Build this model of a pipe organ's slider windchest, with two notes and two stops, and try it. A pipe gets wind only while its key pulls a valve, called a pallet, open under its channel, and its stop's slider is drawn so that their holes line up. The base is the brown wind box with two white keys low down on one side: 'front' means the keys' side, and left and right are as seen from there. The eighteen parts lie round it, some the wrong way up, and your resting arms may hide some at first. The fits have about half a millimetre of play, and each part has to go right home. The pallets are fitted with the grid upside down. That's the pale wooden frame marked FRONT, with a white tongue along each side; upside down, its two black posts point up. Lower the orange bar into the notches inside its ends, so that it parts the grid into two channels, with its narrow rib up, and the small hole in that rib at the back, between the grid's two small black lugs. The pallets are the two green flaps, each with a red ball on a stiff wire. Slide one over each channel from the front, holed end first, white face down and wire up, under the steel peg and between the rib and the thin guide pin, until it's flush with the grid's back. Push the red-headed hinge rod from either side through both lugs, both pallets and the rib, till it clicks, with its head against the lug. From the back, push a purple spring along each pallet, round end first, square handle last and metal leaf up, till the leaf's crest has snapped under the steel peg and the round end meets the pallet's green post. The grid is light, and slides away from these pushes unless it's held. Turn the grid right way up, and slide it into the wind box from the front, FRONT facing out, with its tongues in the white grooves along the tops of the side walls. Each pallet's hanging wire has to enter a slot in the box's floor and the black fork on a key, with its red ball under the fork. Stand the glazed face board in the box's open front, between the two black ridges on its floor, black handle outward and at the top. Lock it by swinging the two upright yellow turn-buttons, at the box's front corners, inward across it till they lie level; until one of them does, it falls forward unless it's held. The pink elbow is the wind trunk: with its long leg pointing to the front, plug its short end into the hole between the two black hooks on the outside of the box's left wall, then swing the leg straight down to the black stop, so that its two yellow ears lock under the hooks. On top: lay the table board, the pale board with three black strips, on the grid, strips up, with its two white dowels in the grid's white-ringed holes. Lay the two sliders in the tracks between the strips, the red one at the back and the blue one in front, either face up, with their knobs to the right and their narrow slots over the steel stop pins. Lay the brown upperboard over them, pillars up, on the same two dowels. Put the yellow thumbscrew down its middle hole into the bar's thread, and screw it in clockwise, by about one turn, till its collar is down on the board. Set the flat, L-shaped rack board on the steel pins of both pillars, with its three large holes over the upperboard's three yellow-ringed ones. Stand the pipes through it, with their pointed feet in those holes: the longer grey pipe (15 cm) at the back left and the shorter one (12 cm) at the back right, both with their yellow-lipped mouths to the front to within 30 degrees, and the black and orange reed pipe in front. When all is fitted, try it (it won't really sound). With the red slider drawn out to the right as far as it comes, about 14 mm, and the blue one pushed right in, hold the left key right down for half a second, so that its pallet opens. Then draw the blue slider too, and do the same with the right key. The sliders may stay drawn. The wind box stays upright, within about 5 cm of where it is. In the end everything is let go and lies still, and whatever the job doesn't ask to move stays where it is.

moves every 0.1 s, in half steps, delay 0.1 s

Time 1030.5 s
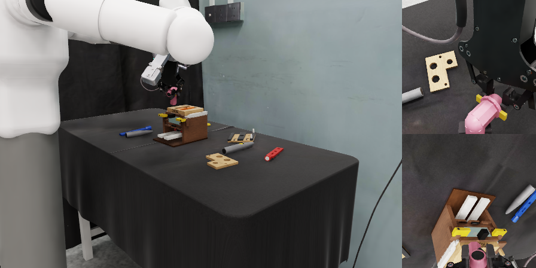C515 R472542520485588546410469531019e490497413 L477545527529571436407505463020e380485581

L498502500500500500481
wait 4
R500500500500500500514 L500500500
R500500500500500500512 L502498500
R500500500500500500510
hold
hold
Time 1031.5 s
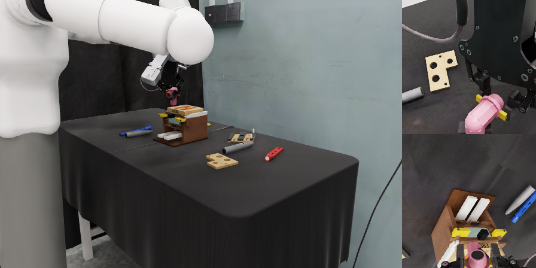C515 R472542520485588546410469531030e490497413 L477545528529571436407505463020e380485581

hold
R503484492
R506468483
R513446474
R517434468e502444466
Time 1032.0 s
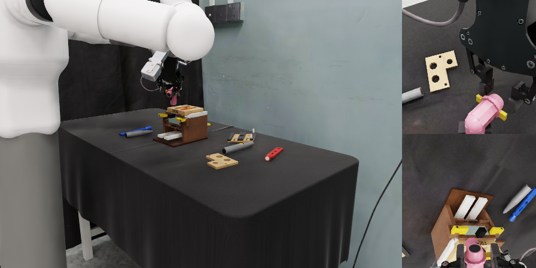C515 R472536517484588545410468531030e490494410 L478545527529571436407505463020e380485581

R509444467504500524500e495460456 L497500512498494504490
R499458468507500550500 L495500525495488507490
R493488475505506564500 L489498547491478515490
R482506482505506566500 L486496560488468521490
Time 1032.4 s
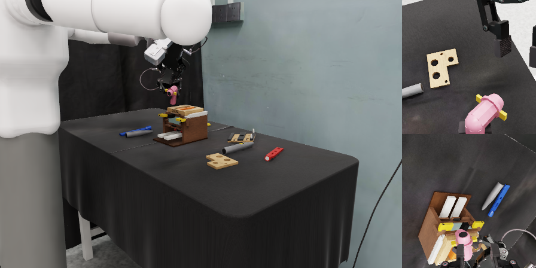C515 R470526511459577549424441528030e489489403 L476544532530571436411497455020e377485582

R476524484503508568500 L484494574487460526490
R476530486501510566500 L480494582485454528490
R479536490499512564500 L477500589483452530490
R479538494499514564500 L475508589483454530490
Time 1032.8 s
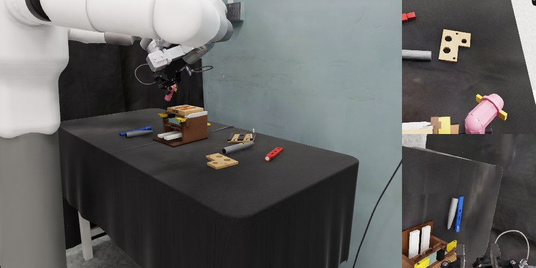C515 R464528509432550554458414528030e488490399 L473543545534570438428477435020e372485584

R476544496499516564500 L473522593483454530490
R472544499497516565500 L472530595483452530490
R472544503495518565500 L470546600483452532490
R474542505495520565500 L468554598483454532490
